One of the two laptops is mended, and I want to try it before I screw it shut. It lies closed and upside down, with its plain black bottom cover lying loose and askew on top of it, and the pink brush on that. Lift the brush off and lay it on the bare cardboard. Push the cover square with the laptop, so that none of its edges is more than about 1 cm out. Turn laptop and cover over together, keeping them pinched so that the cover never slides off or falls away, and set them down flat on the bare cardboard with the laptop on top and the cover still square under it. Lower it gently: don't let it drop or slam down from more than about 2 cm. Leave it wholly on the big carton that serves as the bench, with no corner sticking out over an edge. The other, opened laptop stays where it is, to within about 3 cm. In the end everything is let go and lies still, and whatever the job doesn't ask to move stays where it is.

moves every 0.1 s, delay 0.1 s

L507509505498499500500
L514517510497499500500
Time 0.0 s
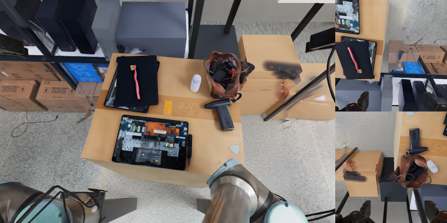C565 R592579329502586550400501502088 L408585330499588547400499499088

L527534519494498499500
L538547527491497499500
L548560534489496498500
L555568539487495498500
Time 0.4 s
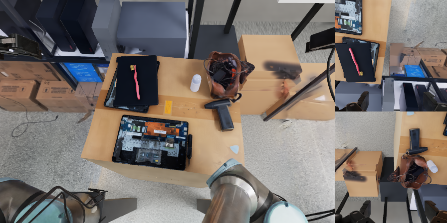C565 R592579329502586550400501502088 L414593335499591542400500497088

L559574542486495498500
L562577543485495498500
L563579544485495498500
L564579544485495499500
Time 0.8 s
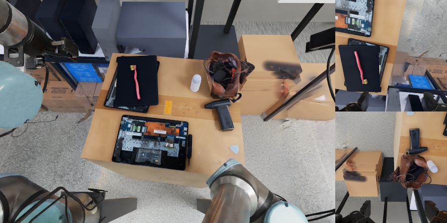C565 R592579329502586550400501502088 L428611345498595531400501493088

L564580544485495499500
L565579545485495498500
L565579545485495498500
L565579545485495498500
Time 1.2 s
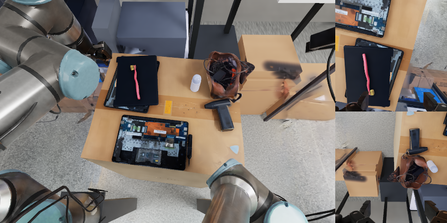C565 R592579329502586550400501502088 L444630356498598518401500489088

L562576543486495498500
L560574542486495498500
L552564536488495499500
L545555531490496499500
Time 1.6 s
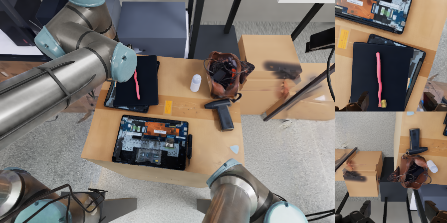C565 R592579329502586550400501502088 L458648366499600506401500485088

L531538522493497499500
L520524514496498499500
L512513508
L506506504
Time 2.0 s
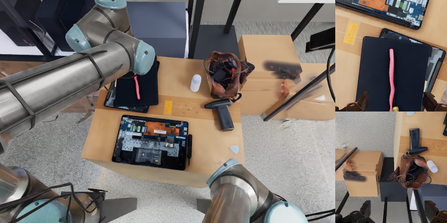C565 R592579329502586550400501502088 L465657371500600501402500482088

L504503502
L502501501
hold
hold
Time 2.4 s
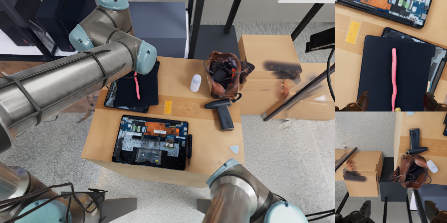C565 R592579329502586550400501502088 L466657371500600500402500482088

hold
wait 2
L500511500500500500488
L500523499500500500488
L499538499500500500471
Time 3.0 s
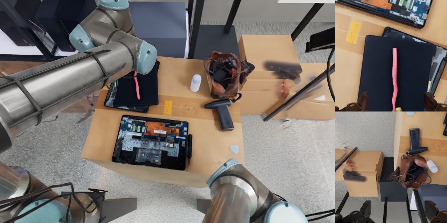C565 R592579329502586550400501502088 L466658372500600501402501482088

L499549498499500501471
L499553498499500500463
L499554498499500500467
L499548499500500500472
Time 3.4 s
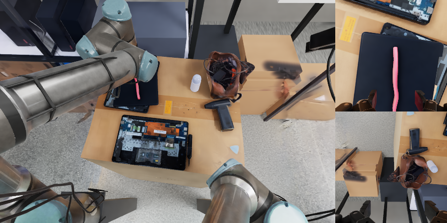C565 R592579329502586550400501502088 L466669372500600500402500482058

L499541499500500500478
L499533499500500500488
L498527499500500501494
L498519499500500501461
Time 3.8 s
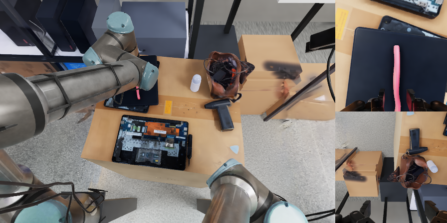C565 R592579329502586550400501502088 L466679372501600500402501482037

L498513499500500501463
L499508499500500500464
L499505499499500500464
L499503499499500500475
